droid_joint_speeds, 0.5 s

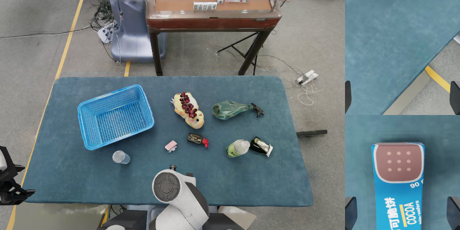R joints 34 -6 12 -164 3 157 94, 254 6 88, 0 0 -100, -100 9 0, 78. L joints 24 -40 15 -152 11 112 35, 253 471 309, 0 0 -100, -75 -66 0, 85. Camera 271 -22 872, 36 4 -93, 3 -100 -3

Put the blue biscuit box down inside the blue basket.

[0.01, 0.00, -0.01, 0.00, 0.00, 0.00, 0.00, 0.08, 0.00, 0.00, 0.00, 0.00, 0.00, 0.00, 0.00, 0.00]
